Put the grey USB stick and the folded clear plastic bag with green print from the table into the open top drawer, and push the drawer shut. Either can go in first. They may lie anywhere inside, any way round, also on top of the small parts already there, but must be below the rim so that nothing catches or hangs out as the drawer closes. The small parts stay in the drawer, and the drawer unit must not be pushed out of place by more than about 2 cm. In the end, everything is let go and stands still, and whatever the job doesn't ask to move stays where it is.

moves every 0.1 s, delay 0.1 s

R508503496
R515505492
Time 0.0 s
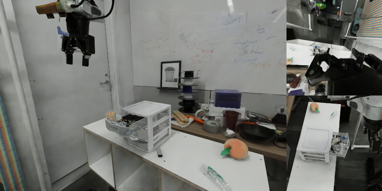C512 R437500374484599497413488547088e390429271

R535514483502497499500
R553522475504495497500
R569532471508491495460
R576539469510489494460
R576544472511487493460
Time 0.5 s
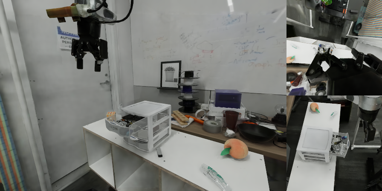C512 R452507368486599501411487543081e392429271

R574548475511486492460
R572551480511485492469
R570554483511485492478
R567557489512485493487
R566560492513485493500
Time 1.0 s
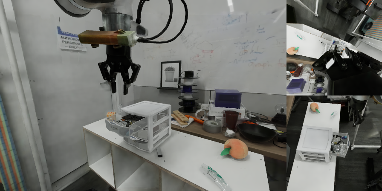C512 R480525360493599514404490526038e398429274

R565563497513485493500
R564566499512485493500
R560570505511485493500
R558573510511486492500
R552574518510488493500
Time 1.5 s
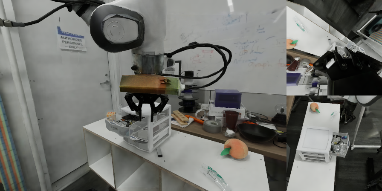C512 R501550358496596529400494507036e412434286

R545575524508489493500
R533567528505492495500
R523558531503495496500
R516541528502497497500
R512526524502499498500
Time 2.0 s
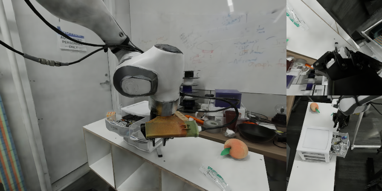C512 R510575363497594535400498496036e427444301

R511511516503499498500
R511502510503500498500
R511497505503500498500
R510496504502500498500
R509497503502500498500
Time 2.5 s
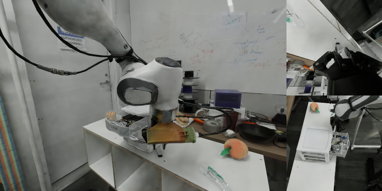C512 R511582369497594535400498496036e431449306

R507498504
R506499503
R504500502
R503501501
hold
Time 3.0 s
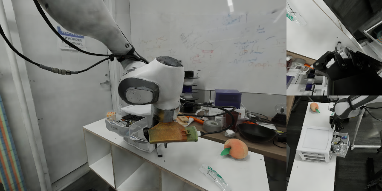C512 R513581369498593537400500496036e431449305

hold
hold
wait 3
R499504503
R500508506
R500516509500499500500
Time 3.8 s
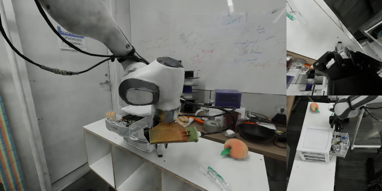C512 R513582370498593537400500496036e432450306

R500523510
R501525509
R502524507
R503518504
R503512502
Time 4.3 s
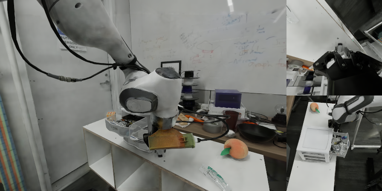C512 R512589373498593537400500495036e435454309

R503506501
R502503501
hold
hold
R500500500500499500493
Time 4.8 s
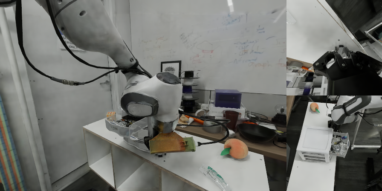C512 R513592373498593537400500495036e436456310

R500501500500499500493
R499501500500499500466
R499501500500500500471
R499501500500500500474
R499500500500500500483
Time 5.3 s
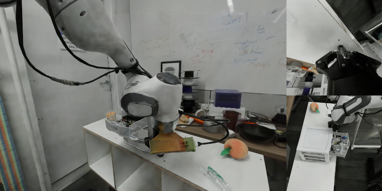C512 R513592373498593537400500494017e436455310

R499500500500500500484
R499500499500500500484
R499493496
R500485493
R499465485
R498445478500499500490
R490426472498490503490
R479413469497482507490
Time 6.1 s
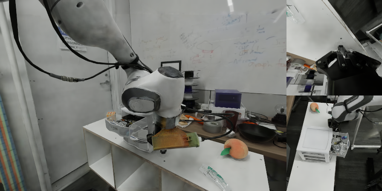C512 R515588372500593538400502494016e435454308

R469408470496476510490
R463408473495472511490
R455414481494470510490
R450421489494468510490
R443438499493469509490
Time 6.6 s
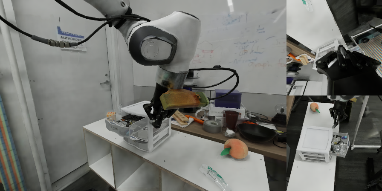C512 R509556365481593533407494464016e426441296

R439452506493470508490
R440479512493473507490
R443498514493476506490
R455522509494483504490
R466538504494490503490
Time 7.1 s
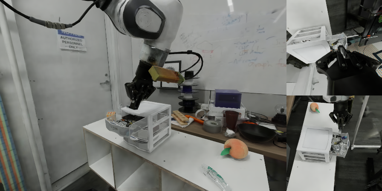C512 R486539372463591518428484432016e420438294

R479545496495495502490
R489547492496497501490
R495537491497499500490
R497526492
R497513494
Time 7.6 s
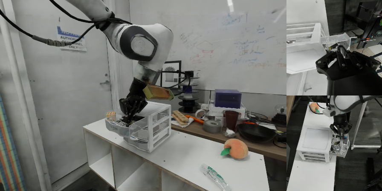C512 R480555373459590512434480428016e422441299

R497504495
R496500496
R496499496
R496499496
R495499496
R495499496
R496498496
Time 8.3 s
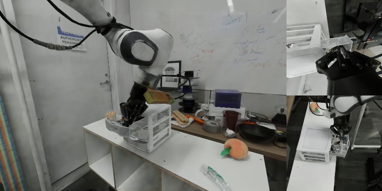C512 R480557373459591512434480428016e423442300

R497498497
R498497497
R499497497
R500498498
hold
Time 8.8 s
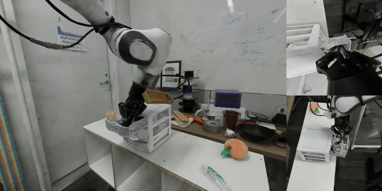C512 R479557372459591512434480428016e422441299

hold
hold
hold
hold
hold
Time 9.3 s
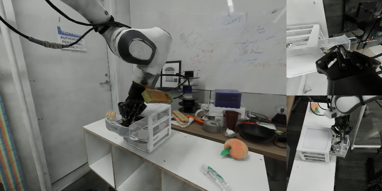C512 R479556372460591512433479428016e422441299

hold
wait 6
R501501500500499500514
R501501500500499500509
R501501500500499500509
hold
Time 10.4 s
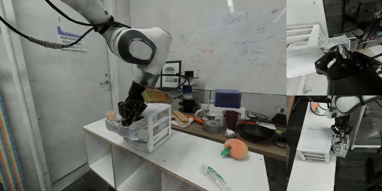C512 R479556372460591511433479428023e422441299

hold
hold
hold
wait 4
R501491500
R502482500
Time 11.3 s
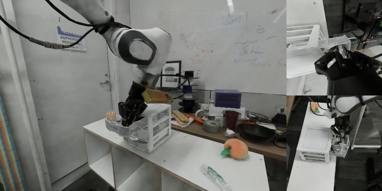C512 R479557372460591511434479428025e422441299

R511466495499501500500
R519451489
R538449479497505498531
R554453471496509495531
R566471465494513493528
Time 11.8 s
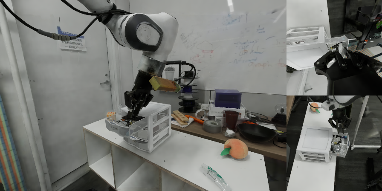C512 R489546370464593511433482428032e423441298

R572487463493515492519
R573506464492516492511
R576520467492516491500
R577533472492516490500
R576540474492516490500
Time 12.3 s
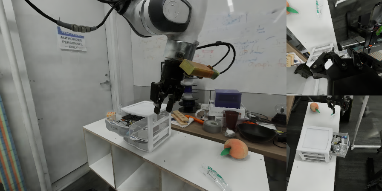C512 R516543357479597509420488442056e429444298

R573548476492516489500
R570553477492517489500
R562559480493516489500
R554562482494515490500
R540559487496511493500
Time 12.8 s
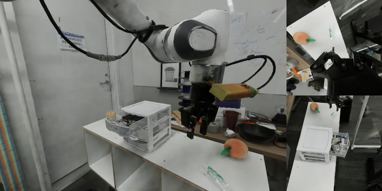C512 R542562348495600503409496458056e440455304

R529554491497509495500
R519540495499506497500
R513528497500505498500
R509513499501504499500
R506504500501504500500
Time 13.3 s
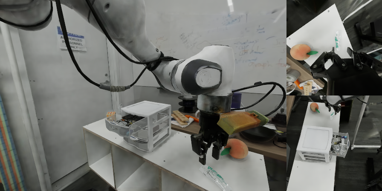C512 R550581345500600498407500463056e447466308

R505498501502504500500
R504497500502504500500
R502498500502504500500
R501499499501504501500
R500500500501503501500
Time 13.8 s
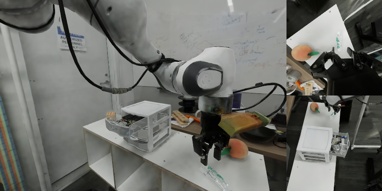C512 R551581345501600499407500463056e448467308

hold
hold
hold
hold
hold
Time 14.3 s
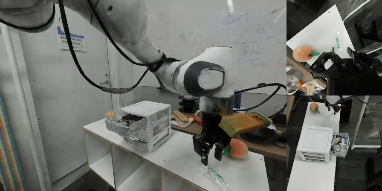C512 R551581345501600499406500466056e448467308

hold
hold
hold
R502505494500501500500
R504510489
R505518487
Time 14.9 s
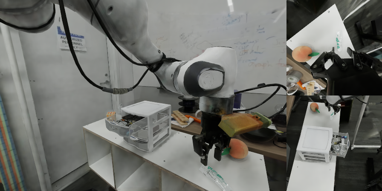C512 R551581344500600499406500466056e449467308

R506525486501502500500
R506526492
R507524497
R507518501501499497500
R506513503501498497500
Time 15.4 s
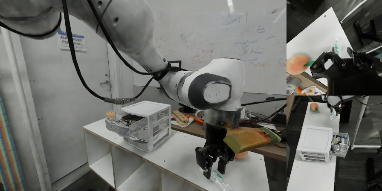C512 R551589339498600498405497469056e451470307

R506508504501498497500
R506505503502498497500
R506503502502498497500
R505502502502498497500
R505502502501498497491
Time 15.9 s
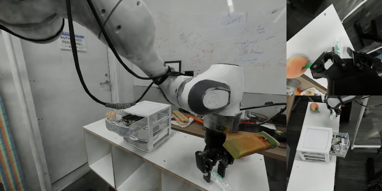C512 R552592340498600498405498469056e452472307

R505502502501498498491
R504502502501498498489
R503502501
R502502501501499498460
R501501500501499499460
